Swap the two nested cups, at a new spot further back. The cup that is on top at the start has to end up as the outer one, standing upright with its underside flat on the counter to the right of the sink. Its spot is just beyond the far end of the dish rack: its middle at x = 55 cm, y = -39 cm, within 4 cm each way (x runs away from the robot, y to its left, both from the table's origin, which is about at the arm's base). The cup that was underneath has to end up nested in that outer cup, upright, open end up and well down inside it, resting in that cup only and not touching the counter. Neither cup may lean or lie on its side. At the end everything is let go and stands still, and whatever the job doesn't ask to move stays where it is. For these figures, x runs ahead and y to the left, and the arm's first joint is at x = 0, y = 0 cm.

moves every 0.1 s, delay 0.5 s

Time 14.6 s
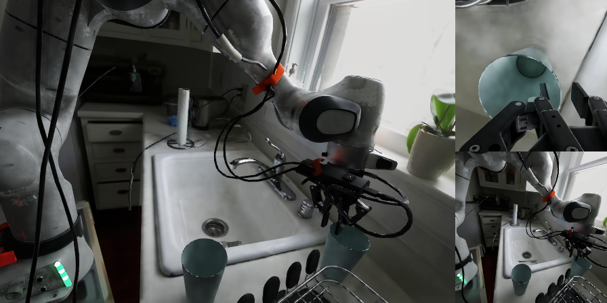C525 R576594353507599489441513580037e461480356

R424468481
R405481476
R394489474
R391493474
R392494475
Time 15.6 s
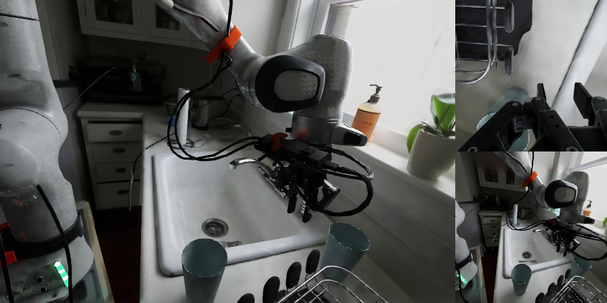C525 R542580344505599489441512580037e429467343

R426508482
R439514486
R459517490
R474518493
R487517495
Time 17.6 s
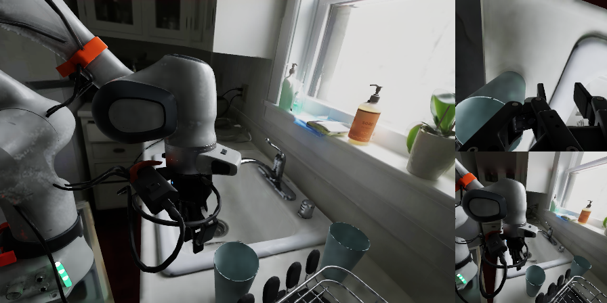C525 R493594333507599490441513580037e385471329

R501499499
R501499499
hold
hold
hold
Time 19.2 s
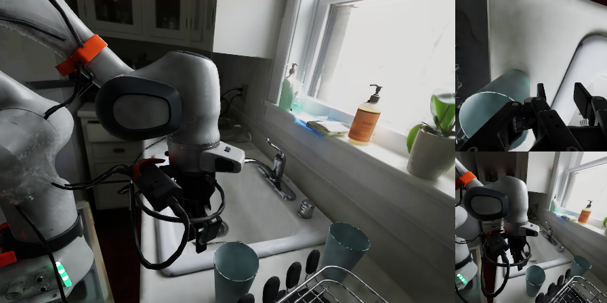C525 R495590331508599488441514580037e385471328

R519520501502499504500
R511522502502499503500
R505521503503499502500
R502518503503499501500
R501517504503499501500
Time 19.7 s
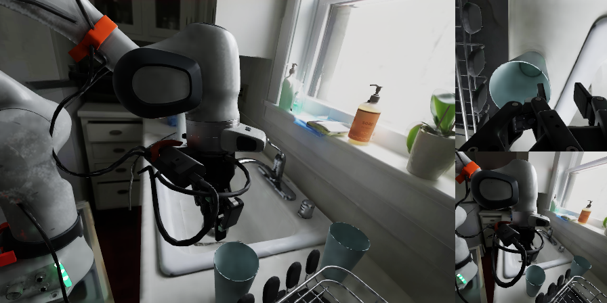C525 R506583331510599487443516580037e390470327

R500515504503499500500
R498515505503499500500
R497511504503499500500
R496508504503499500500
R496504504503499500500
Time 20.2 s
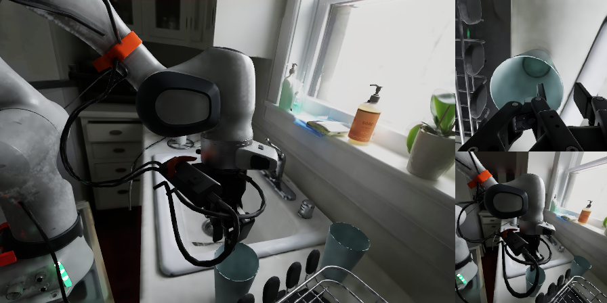C525 R509590330507599487442515580037e400467330

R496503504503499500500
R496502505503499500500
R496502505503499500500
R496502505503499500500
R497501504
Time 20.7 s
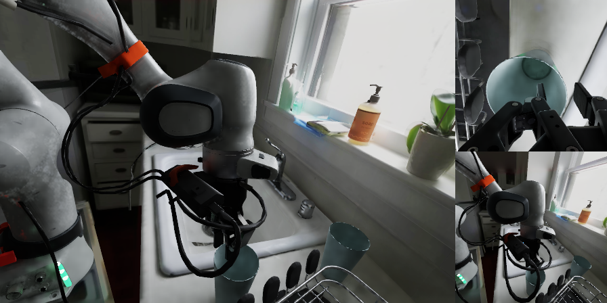C525 R509593330507599487442515580037e404466331

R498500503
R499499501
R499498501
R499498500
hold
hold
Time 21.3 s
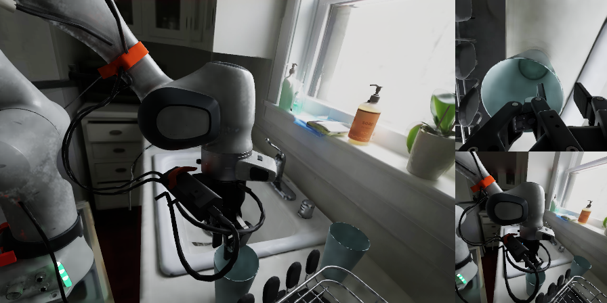C525 R508594331507599489441513580037e404466331

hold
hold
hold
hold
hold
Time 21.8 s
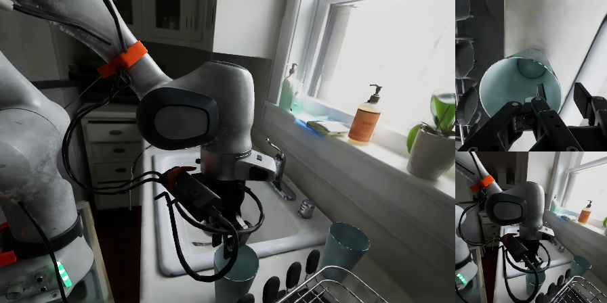C525 R508594331507599489441513580037e403466331

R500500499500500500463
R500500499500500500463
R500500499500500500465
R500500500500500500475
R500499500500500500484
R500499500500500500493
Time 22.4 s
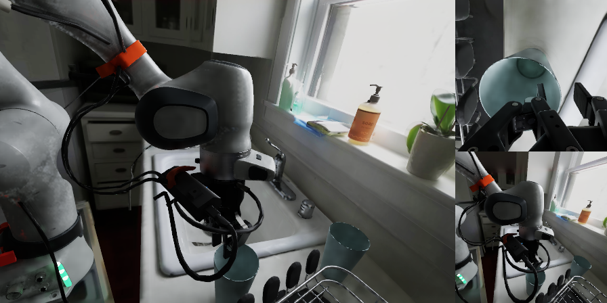C525 R508594331508599490441513580034e403466330

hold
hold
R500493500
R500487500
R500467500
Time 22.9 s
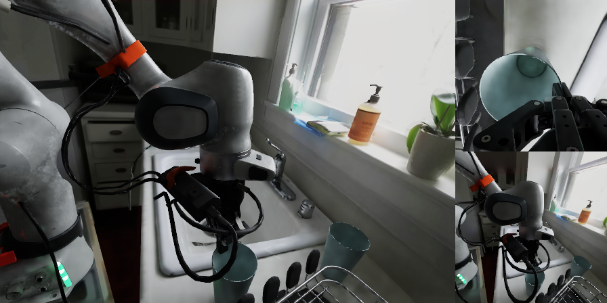C525 R508594331508599490441513580003e403466330

R500449500
R501427500
R502412501
R507411504
R513415506
R532433513
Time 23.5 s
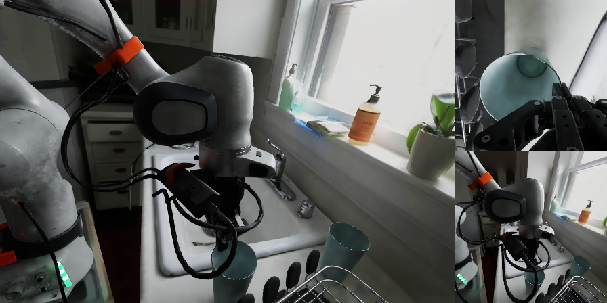C525 R508589331507599490442512580003e398468329

R550448519
R571470525498500503497
R586486528497501504497
R596498529496501505497
R603504529496501505497
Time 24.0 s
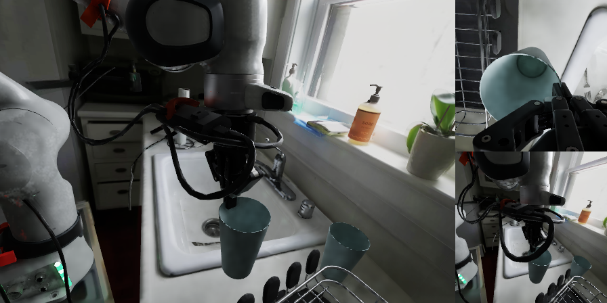C525 R510559331510599491442513580003e389470327

R606508528496501504497
R606509527496501502497
R598512524496500502497
R590514523496500501497
R575515519497500501497
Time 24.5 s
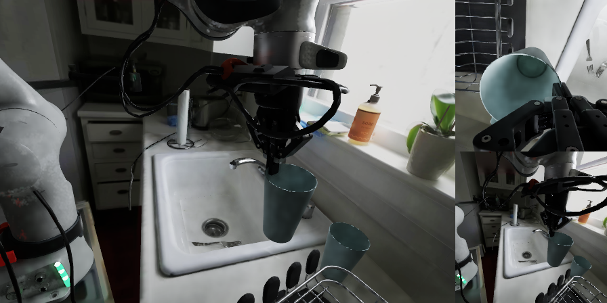C525 R533550341509599493442511580003e408467333

R563515516497500501497
R547512512497500501497
R534509508
R522506505
R514503503
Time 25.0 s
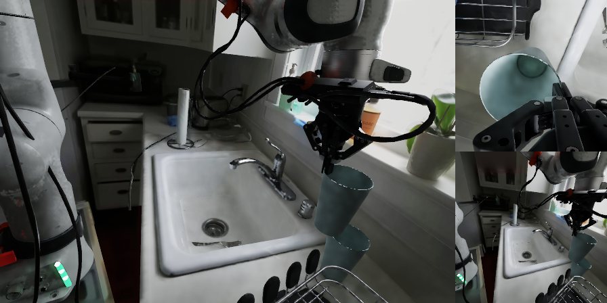C525 R563553349509599492442512580003e437468346

R509503502
R507503502
R506504502
R506504502
R506504502
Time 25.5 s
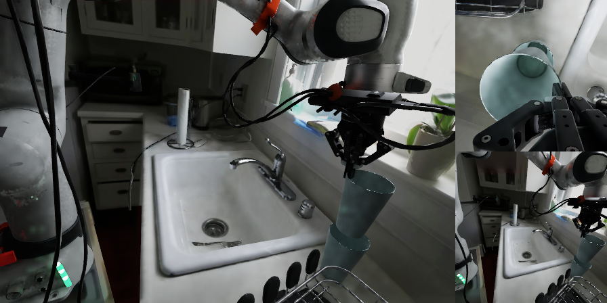C525 R574556352509599490441513580003e448472351

R506504501
R504502500
hold
hold
R498498500
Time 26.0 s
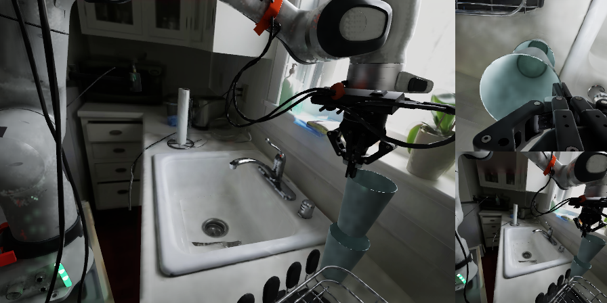C525 R575556353508599490441513580003e450473352

R498499500
R498499501
R498499501
R498499501
R498499501
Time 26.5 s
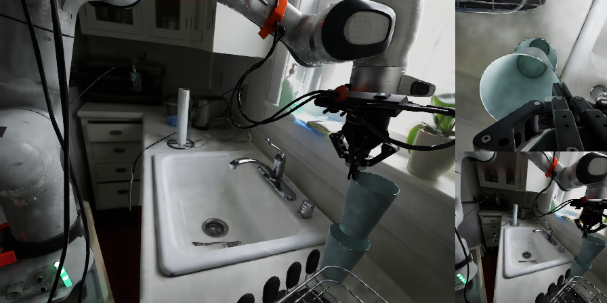C525 R576557352507599489441514580003e452474353

R498499501
R498499501
R498499501
R498500501
R498500501
R498501501
R498501500
R498501500
R498501500
R498501500
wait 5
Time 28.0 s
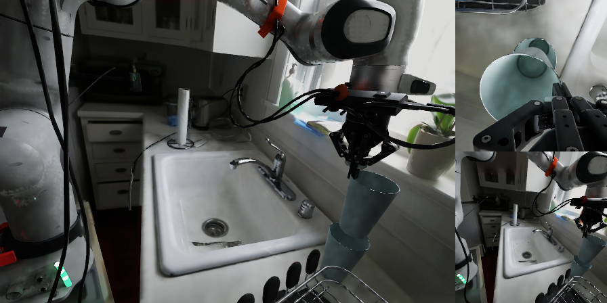C525 R576556353507599489441513580003e451474353

hold
R502507500
R503513500
R504528500
R506540500
R507550500
R508555500
R508552500
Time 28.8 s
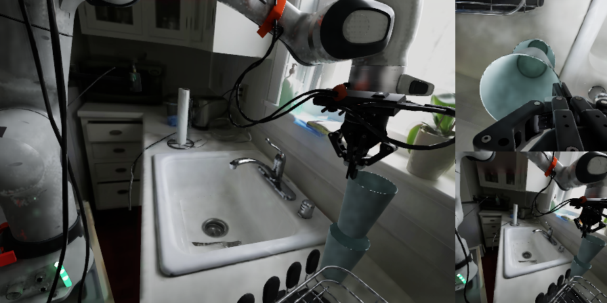C525 R575557353507599489441513580003e451474353

R508548500
R508540500
R507535500
R507528500
R507524499
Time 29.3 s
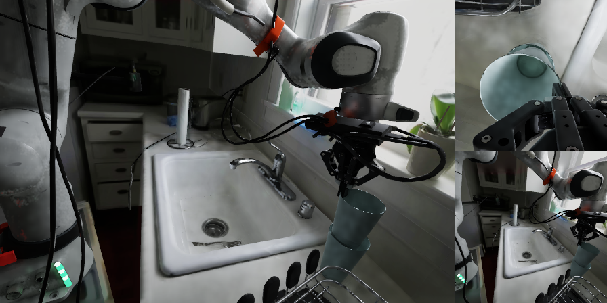C525 R574573353507599489441513580003e454476354

R507518499
R507514499
R507509500
R508506500
R508505500
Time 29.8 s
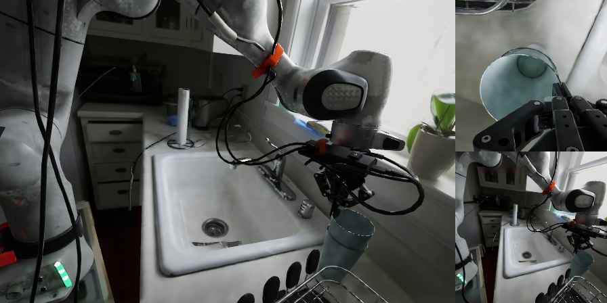C525 R574585353506599489441513580003e457478355

R508504500
R508504500
R507504500
R506503500
R505503500
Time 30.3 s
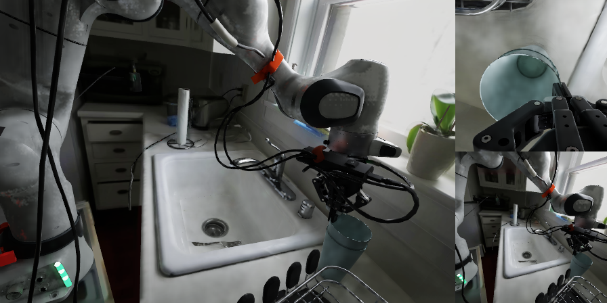C525 R574587353507599489441513580003e458479356

R504503500
R504503500
R503502499500500501540
R502502499500500501540
R501502499500500501540
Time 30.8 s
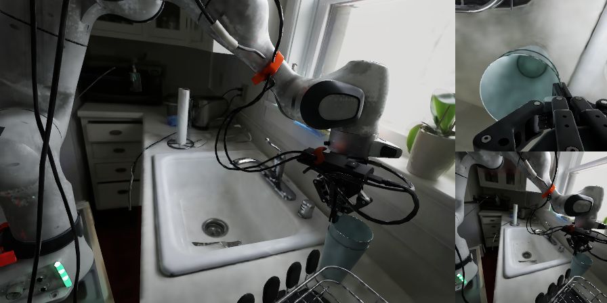C525 R575588353508599489442513580003e459479356

R500499500500500501540
R499489501500500500540
R498481502500500500540
R494466502500500500540
R488452503500500501539
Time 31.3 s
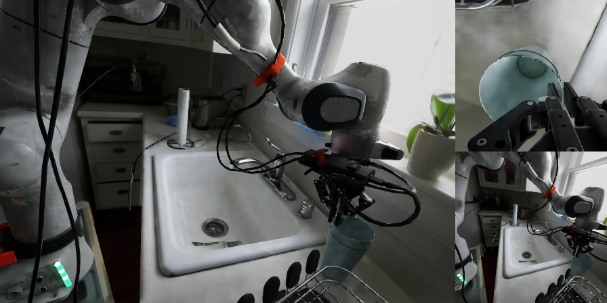C525 R576589353507599489442513580022e460480356

R481447501500500502530
R475447499500500502521
R474459497499500502513
R475471495
R479484495497499502500
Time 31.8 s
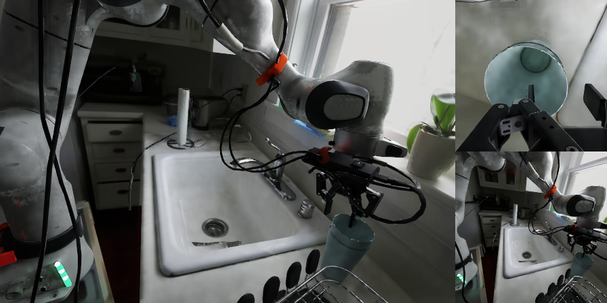C525 R579584354509599490442513580066e459479356

R481493496497499502500
R482497496497500502500
R483498497497500502500
R483497497497500502500
R484497497497500502500
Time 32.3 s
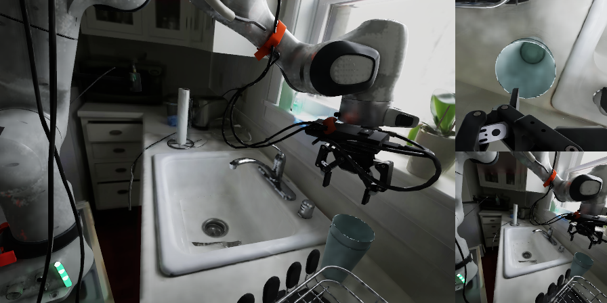C525 R576570354509599492442512581087e454475353

R486496497
R489496498
R493497498
R497499498
hold
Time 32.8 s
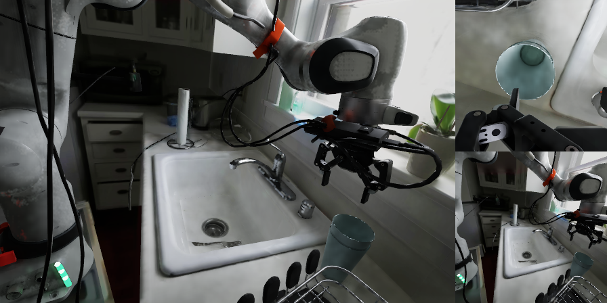C525 R574570354508599491441512580087e452475353

R502501499
R503501500
R503501500
R503501500
R503501500
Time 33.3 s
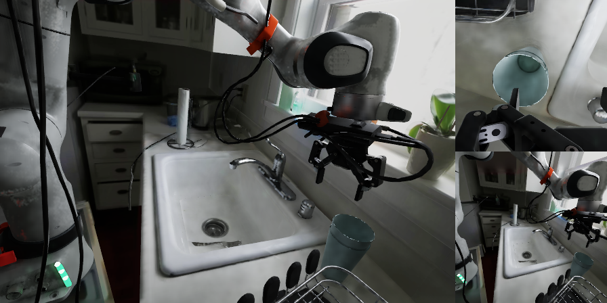C525 R571569353507599490442512580087e450473352

R503501500
R503501500
R503501500
R503501500
R503501500
R503500500
R503500500
R503499500
R503499500
R502499500
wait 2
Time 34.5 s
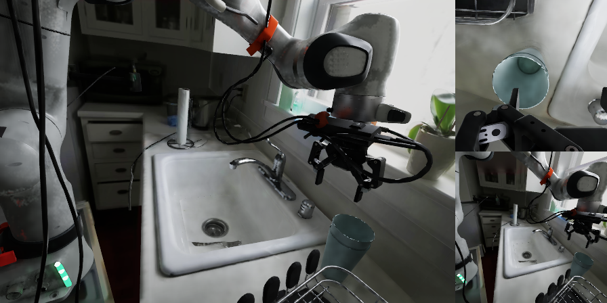C525 R571570353507599489442512580087e450473352

hold
hold
hold
hold
hold
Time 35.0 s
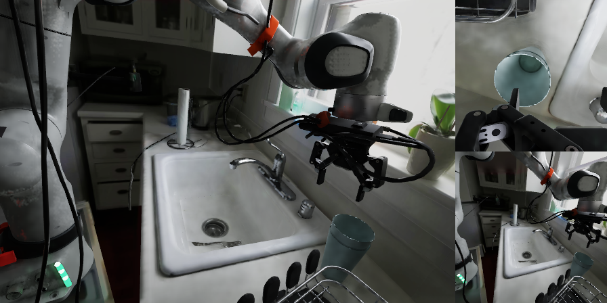C525 R572569353507599489442513580087e450474353

hold
hold
hold
hold
hold
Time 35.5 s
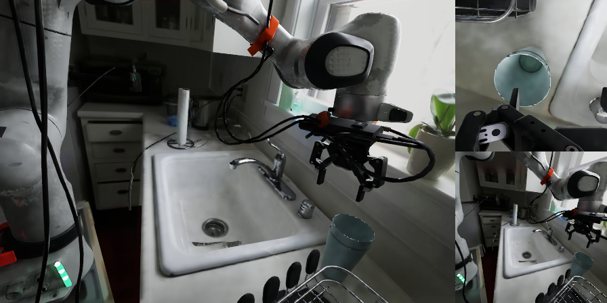C525 R572569353507599489442513580087e450474353

hold
hold
hold
hold
hold
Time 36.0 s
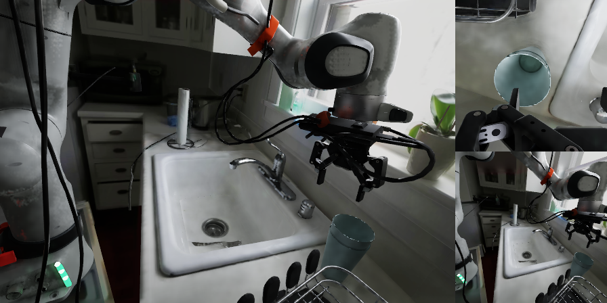C525 R572569353507599489442513580087e450474353

done
